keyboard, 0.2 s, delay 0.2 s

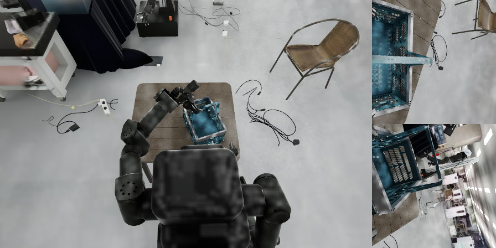R 179 1154 605, -7 9 99, 97 22 5, 107. L 52 1058 796, 67 71 23, 34 -3 -94, 107. Camera 1356, -2 85 53, 100 2 0

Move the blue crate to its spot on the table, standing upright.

L> r1
